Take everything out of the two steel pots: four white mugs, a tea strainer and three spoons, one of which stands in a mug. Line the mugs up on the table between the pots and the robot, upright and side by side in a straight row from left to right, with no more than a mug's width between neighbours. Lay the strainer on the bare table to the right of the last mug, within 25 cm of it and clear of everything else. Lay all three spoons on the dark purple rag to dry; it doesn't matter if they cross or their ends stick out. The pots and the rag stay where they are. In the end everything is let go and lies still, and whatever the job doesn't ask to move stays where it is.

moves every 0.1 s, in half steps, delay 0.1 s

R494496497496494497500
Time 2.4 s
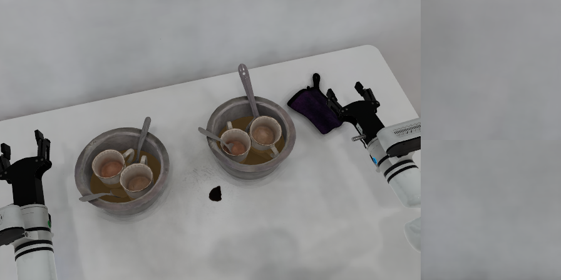C562 R568672371471512595595499530062e585617265 L407662334468502595593480532063e443615230

R487490494492488497500
R492488489491490495500
R494492489491490495500
R487484490489484492500
R483482489485478490500
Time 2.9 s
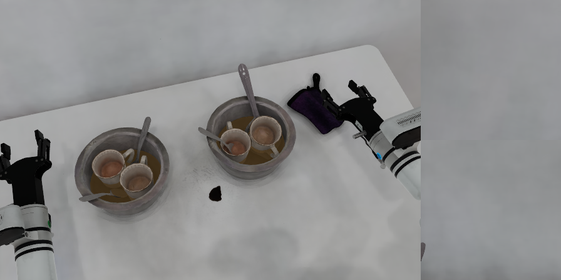C562 R563670369460521589591501541062e590619254 L407662334468502595593480532063e443615230

R489472490486476486495
R489474490484476485495
R487468492484472485494
R485466492484470485500e593422556
R481460493482466483500
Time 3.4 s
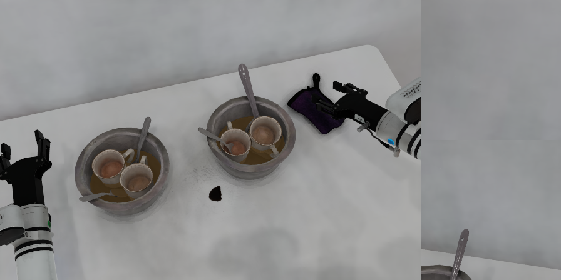C562 R555666364442539572579505561056e608610257 L407662334468502595593480532063e443615230

R477456494478464483500
R472450498480462483495
R466452495482462485495
R469458493482466487495
R469464493481468489500
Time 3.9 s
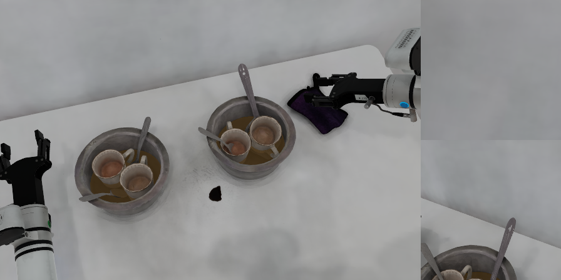C562 R547657360430559540557513581050e617588278 L407662334468502595593480532063e443615230

R474470496485474492500
R476474498489482494500
R484486500494490497500
R492494501
hold
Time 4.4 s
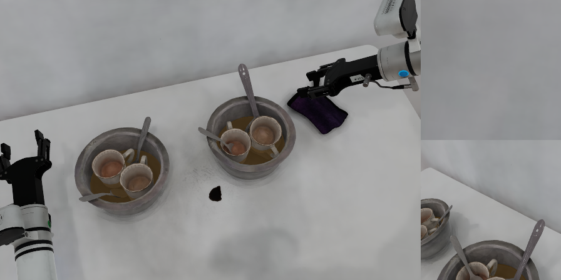C562 R542652359428566521544519588048e608580290 L407662334468502595593480532063e443615230

hold
hold
R475512488505494497500
R451522478509488493500
R422532464513482492492
R409538460518480490492
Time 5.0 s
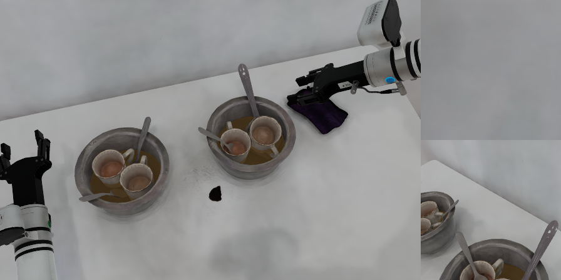C562 R535655356430568520539513591047e607581291 L407662334468502595593480532063e443615230

R397540456520478491491
R393538458520478489495
R401530461518480490495
R410522466517480492500
R431518476515484494500
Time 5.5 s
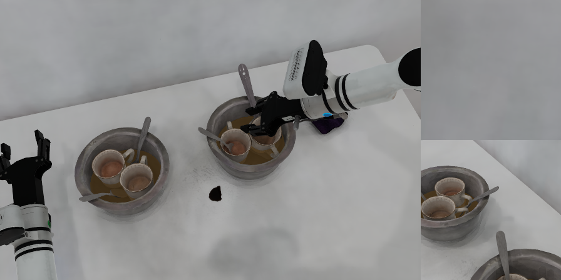C562 R514665346433572519524496597036e601584293 L407662334468502595593480532063e443615230

R444512480510488498500
R471504492504494499500
R488500496
hold
hold
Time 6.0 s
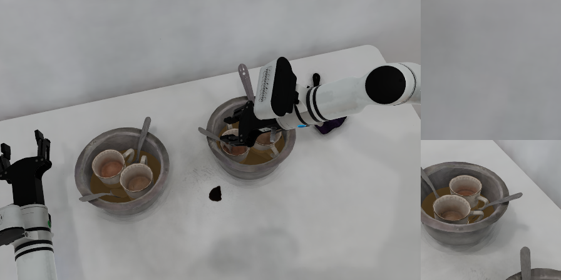C562 R504668343434573519516488598034e594585295 L407662334468502595593480532063e443615230

hold
R482500501
R465500503
R453508505
R450518507
R459522504
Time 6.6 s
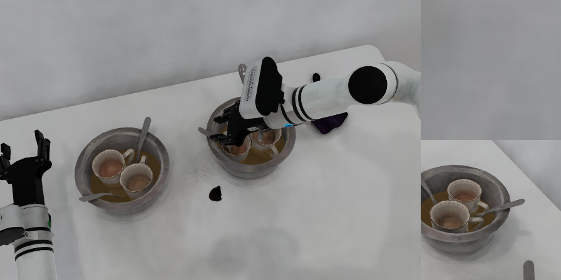C562 R499669344435573519516488598034e590586296 L407662334468502595593480532063e443615230

R467520501
R480520501
R482516501
R488508500498498502466
R492502499498500502466
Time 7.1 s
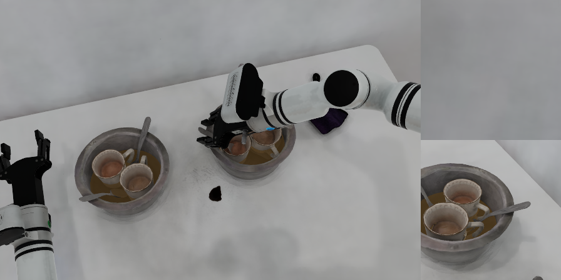C562 R492675345434573519515488598027e581590295 L407662334468502595593480532063e443615230

R498500500500502500480
R500498498502500500488
R498482498500498500488
R500470502500500500488
R497440504
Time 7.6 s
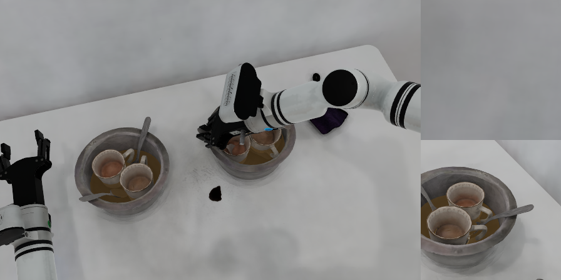C562 R491673344434573518516490598013e581589296 L407662334468502595593480532063e443615230

R497418506
R498408512
R502412510
R505434507
R503450507
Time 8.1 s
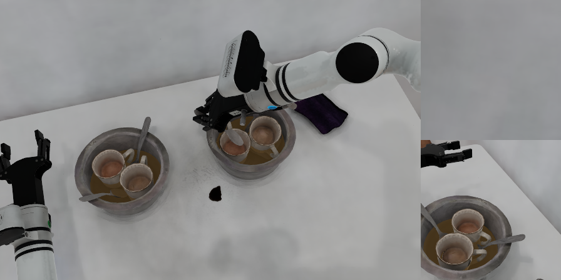C562 R490655344434573518516490598013e586576301 L407662334468502595593480532063e443615230

R504476503
R502490502
hold
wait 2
R522504503507488493490 L503490496496502501500
R544506507512478488490 L505482493494506501500
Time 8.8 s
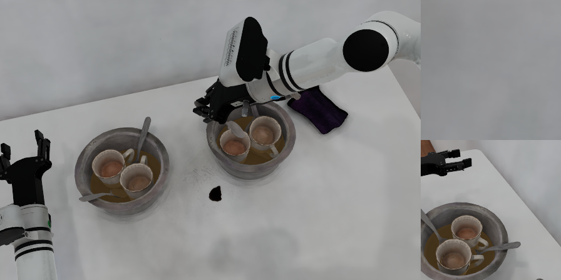C562 R491650344434573518513487598013e588572301 L408662334469503595593481531063e442614228

R573512513519470481490 L490478482494506499492
R593518516524460475490 L487482482491504503492
R603524517526454474490 L499474482487510504488
R607526518526454472490 L504470476481514503492
R607532514526454472490 L502468470477518505488
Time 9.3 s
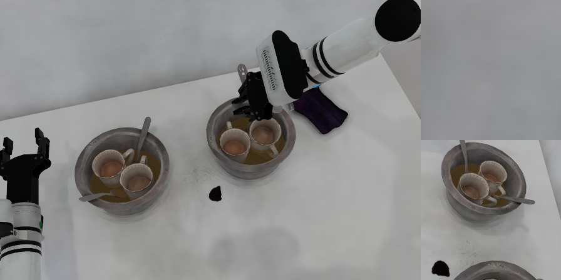C562 R511655347445583512470467590013e593572300 L410655332477510597596486524051e428610212

R607534518528454472490 L507472467475522506491
R608546518528454472490 L510478463471526508488
R609554516528452472490 L514484462466528509492
R607566514528454472490 L514496462464530511492
R605574514528454472490 L522508461463530507500
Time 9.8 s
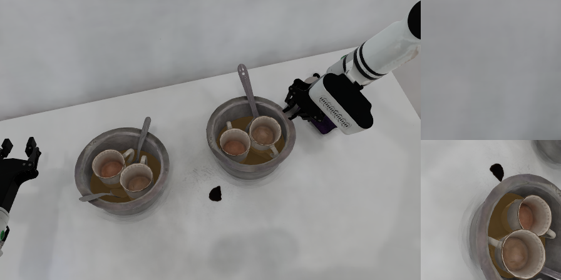C562 R538666351462591515425460553013e599573298 L415649324498534594600496504035e414597199

R601580511528456474490 L516510464464530511500
R596584508526458474490 L517510470466532513500
R580590506519464479490 L517518470466534513500
R562592505517472484490 L519520470467530507500
R529578498507490493490 L519522470466530509500
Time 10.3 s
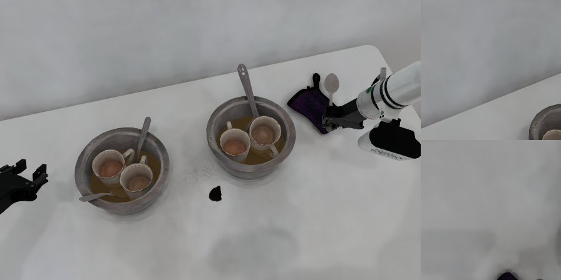C562 R562686355476594525404473508013e603581293 L420654315519563575597501475032e404581203

R505564493 L518522472466532509500
R490540497 L518522474468530509500
R493524495 L522522475468530509500
R494508499500502502514 L519518479473528508500
R496502499500500502508 L518512487477524507500
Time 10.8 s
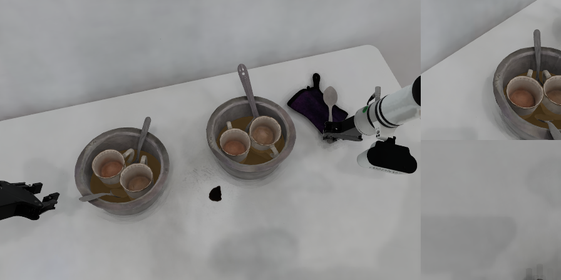C562 R564698354478594526403475505014e599590291 L425661306529584546587497450032e402574217

R498500502500500502505 L516512488481518503500
L515508492486514502500
L509504495492508501500
R496500499 L506498501
hold
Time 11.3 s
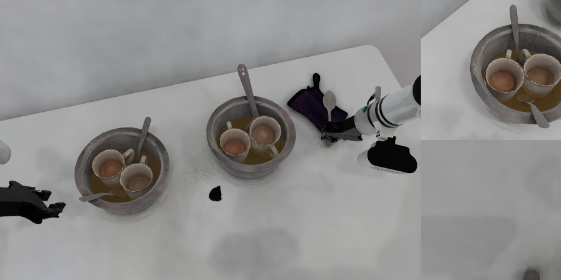C562 R564698354477594526403475505021e598590291 L427664303531590530580492441032e404573227

hold
hold
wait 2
R503482494 L519504505502500502500
R507464491 L537510510
R517444492 L544520515501504504500
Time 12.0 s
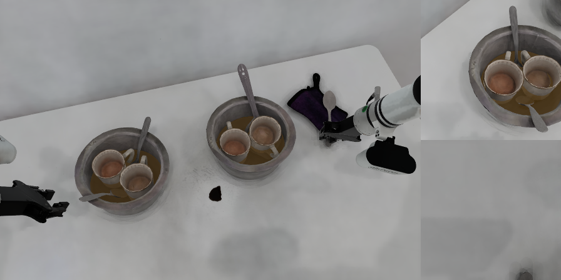C562 R563696353476594525404474506021e600588291 L430664304531590531580493441032e404573228

R521434493 L546530519
R519430497 L536532517
R518432499 L520532513
R514446500 L509530509
R510460503 L511524508
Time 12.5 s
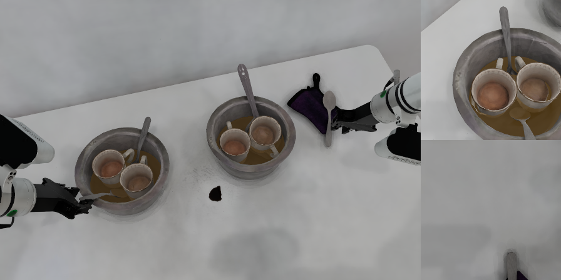C562 R565680351476594525404474506021e610577291 L437672307530591531580494440032e407577232

R506480503 L507512505500500502469
R504492503 L502506502500500502469
L500500502500502500482
L500500500500500500487
L495484495500500500487
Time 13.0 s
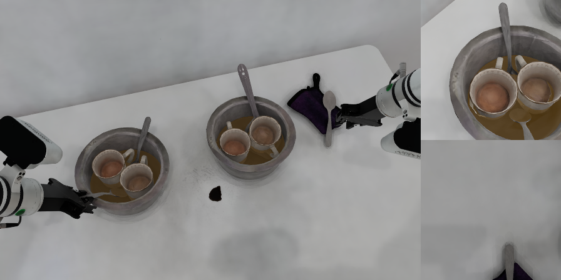C562 R566677351477594526403474505021e611573290 L438674308529591530580494440014e408578233

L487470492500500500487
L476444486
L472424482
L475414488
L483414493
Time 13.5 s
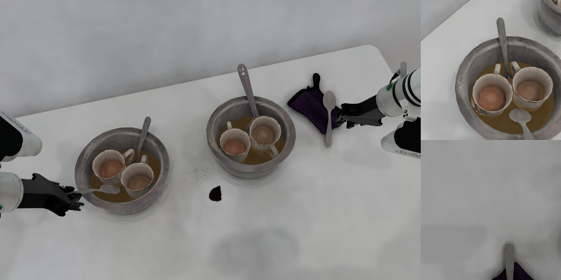C562 R566676351477594526403474505021e611573290 L436661306530591530580494440014e405571230

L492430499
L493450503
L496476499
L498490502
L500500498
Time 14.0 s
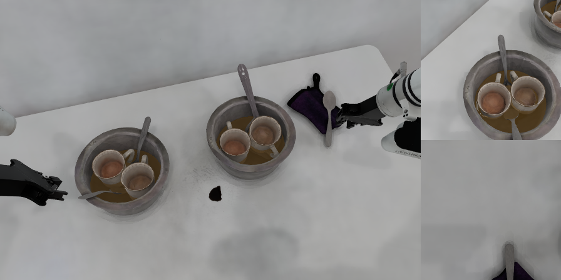C562 R566676351477594526403475505021e611573290 L434648305529591530580494440000e403562229

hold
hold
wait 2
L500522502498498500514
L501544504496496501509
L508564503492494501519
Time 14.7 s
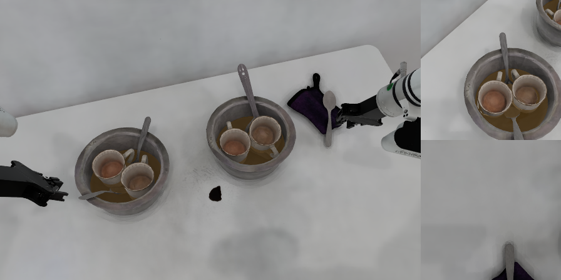C562 R566676351477594526403475505021e611573290 L434651305528591530581494441006e403564229

L511570508492494499512
L513572508494496499516
L517570511496496501510
L519556511498498500506
L518542513
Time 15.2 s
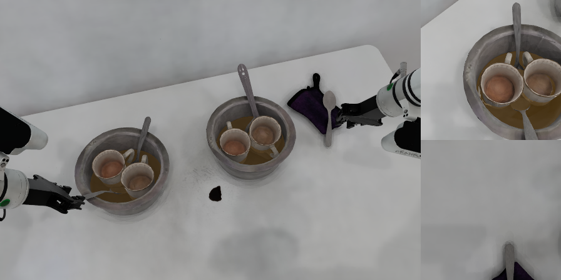C562 R566676351477594526403475505021e611573290 L435668307526593526584492446028e407573235

L513532510
L513526506
L510514503500502500472
L506506501500502500472
L502502502500500500484
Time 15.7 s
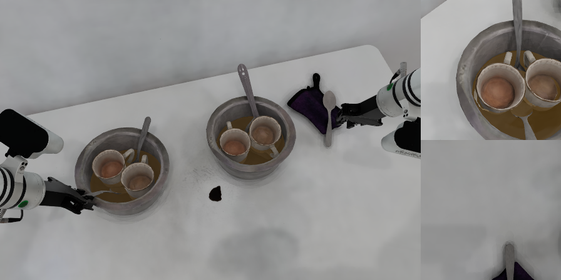C562 R566676351477594526403475505021e611573290 L438674309527593526584491446015e410577238

L500502500500500500487
L495486493500500500487
L490470486500500500487
L479444481
L474424474
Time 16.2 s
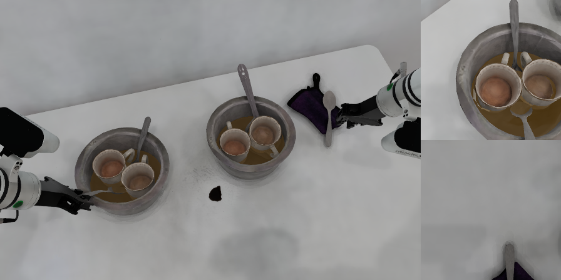C562 R566676351477594526403475505021e611573290 L437672308527593526583491445014e409576237

L478412483
L485410492
L492428501
L496448501
L498476500
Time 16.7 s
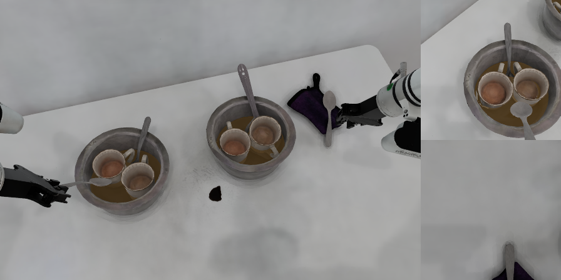C562 R566676351477594526403475505021e611573291 L434651304527593526584491446014e404563232

L500490502
hold
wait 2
R475482494493508505500 L533500511508502501490
R451462487488514510500 L565500524516504502490
R419440484483518516500 L596502533522510501490
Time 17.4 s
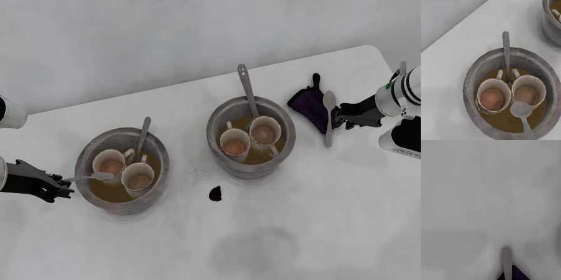C562 R563674350476594523404473511021e610572291 L438649306526592529584494446014e404561232

R410430480479522517500 L611502539528512502490
R400422481479522519505 L625500543530512502490
R402424477479524519505 L625498543530512502490
R400424477479524519505 L629496544532514503490
R400424477477522519500 L631500542532514503490
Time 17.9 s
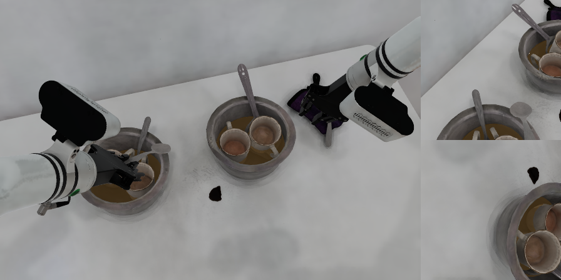C562 R541657344465593512416463539025e604565296 L466649317526583549581509442014e408567239

R410432480479520517500 L634502540530514502490
R418440480482518515500 L634502536528514502490
R436454482486514514500 L625502531526512502490
R449464488490510511500 L613502529522510499490
R475482494495506505500 L592502522518508499490
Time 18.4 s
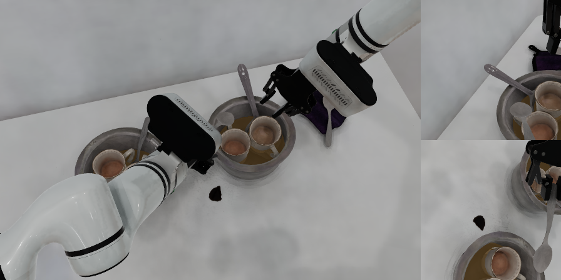C562 R522642340454589504429460558027e598561300 L493649327528570566575527439014e421585248

R486492498 L572502517514506500490
L539502508506502501490
L516500500
hold
hold
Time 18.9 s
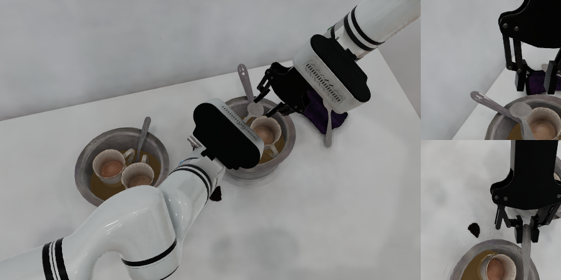C562 R519640339452588503431460560027e597561300 L507649331531563571572533439014e432594251

hold
R487510492
R474522486
R468538483
R464544486
R469540491
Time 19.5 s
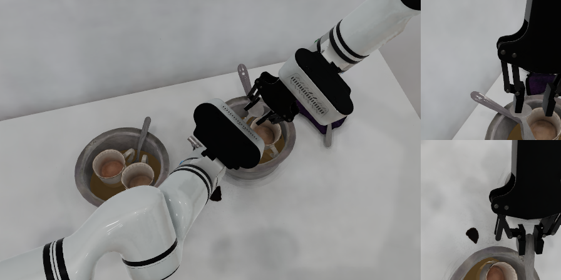C562 R514646337452588504431460561027e595563301 L507649331531563571572533439014e432594251

R478534497
R486526500
R488522500
R494514501500500500473
R498506502500500498473
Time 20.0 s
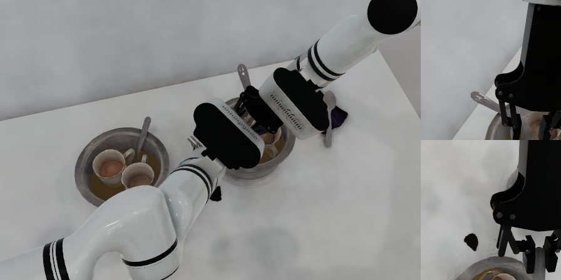C562 R509652336452588503431460561020e591568301 L507649331531563571572533439014e432594251

R500502502500500498486
R502502502500500498490
R502502500500500500490
R502502500500500500490
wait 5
L500500500500500500514
L500500500500500500511
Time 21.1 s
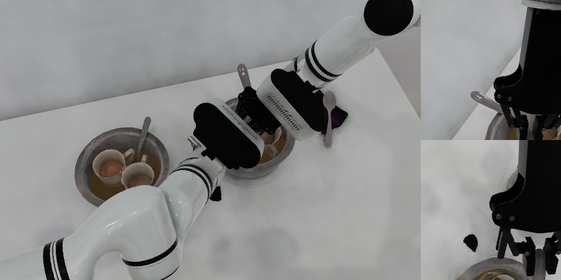C562 R509653336452588503431460561011e590568302 L507649331531563571573533439014e432594251

L500500500500500500509
hold
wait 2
R521504511505494495490 L492486483
R543508525512488490490 L483470465
R576518546519482481490 L453488465487478494500
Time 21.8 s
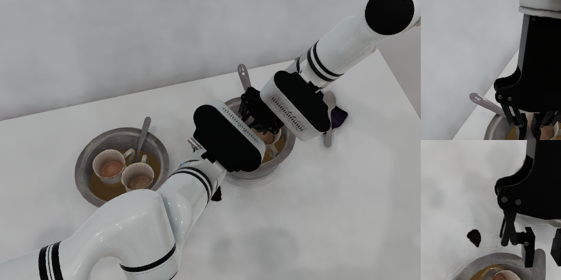C562 R512654337454589504428460557011e591568301 L507647328532563571572533439024e431594251

R597528557524478475490 L428514469475458490500
R606540560524478473490 L423534472469452489500
R606546560524478475490 L431542477467452489500
R603558558524480477490 L430546481465450489500
R597568555524480477490 L432544482466450487500
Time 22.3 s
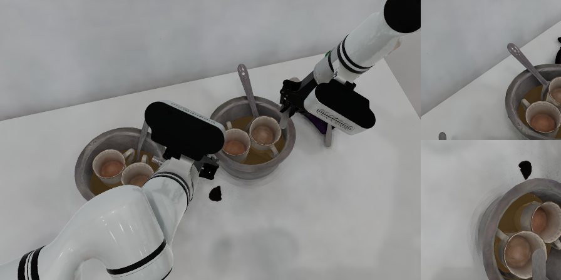C562 R536663351472595516410468530011e593569301 L489651322512576563593513466024e431595249

R590582548521480479490 L432542482468450487500
R582588545519482481490 L432542480467448489500
R568592532515488484490 L434542480465450489500
R551594524512490488490 L434542482466450487500
R525580508505494495490 L438538483470452487500
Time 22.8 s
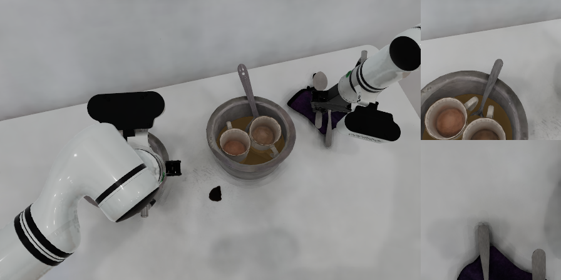C562 R557684364485594530402482508011e592579298 L471662318498592540599498511024e434595251

R505564497 L444534484473458490500
R493540495 L457526488479468493500
R495526495 L467520489483474493500
R496510501502502500514 L483510493490486497500
R498500502502502500510 L494502497
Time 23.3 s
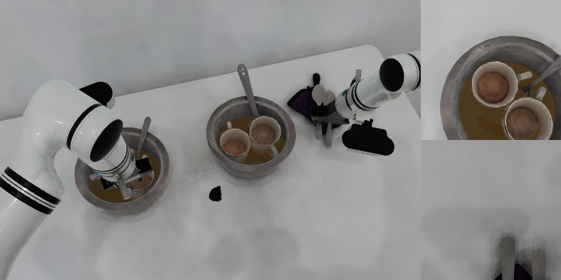C562 R559696364486594530402483507012e585589296 L459669315496598520591495542024e435593254

R498498500500498500507
R506498503
L498502498
hold
hold
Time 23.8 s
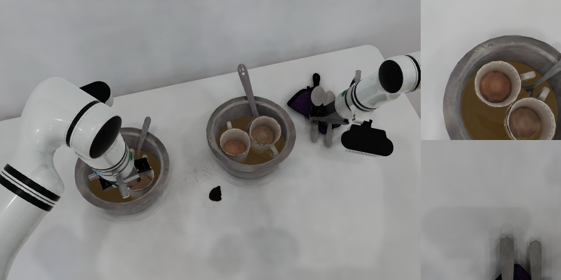C562 R559696364486594530402483507021e585589296 L459669315496598519590496542024e435593254

hold
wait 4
R505482495 L487516506
R505464491 L474534514
R515444492 L467550519
R517434492 L468560522
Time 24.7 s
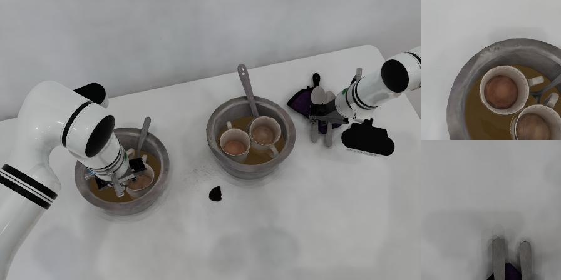C562 R558691362485594530402482508021e591585296 L455673317496598519591496542024e436593254

R517428496 L483556516
R516428500 L496548512
R512444504 L505536509
R510460503 L503526507
R506478503 L503514505500502498477
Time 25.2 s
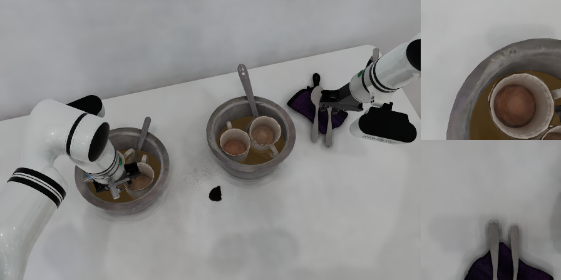C562 R560676360485594530402483507021e600573297 L452685320495598519590496543024e439595255

R506490503 L504504503500500498477
R504498501 L504500501500500500488
hold
R504500501 L499484496
R504500501 L497468493
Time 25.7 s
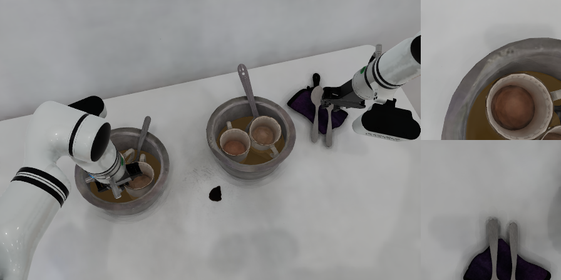C562 R560674361486594530402483507021e601572297 L452686321496598519590496543005e440595255

L493440495
L494416497
L493408503
L495410505
L497430506
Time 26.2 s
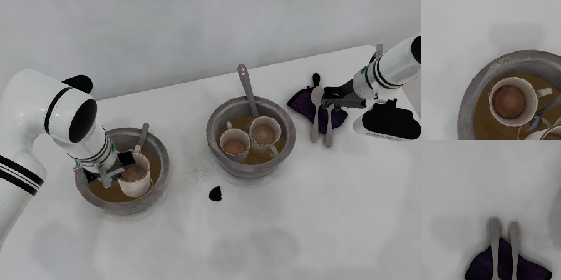C562 R560674361486594530402483507021e601571297 L452668319496598518590496543005e434590256

L497450506
L497474504
L499490504
hold
hold
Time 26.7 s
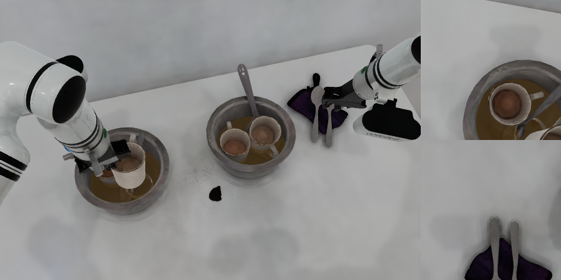C562 R560674361486594530402483507021e600571297 L451660319496598518590496543005e432586257

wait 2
R477498491501482492500 L522496489502500498496
R455496479500464486500 L544494474
R424492468501446482500 L570500452504500499496
R413490463502436476500 L590502441507500497496
R405490458500432476500 L603514433507502497496
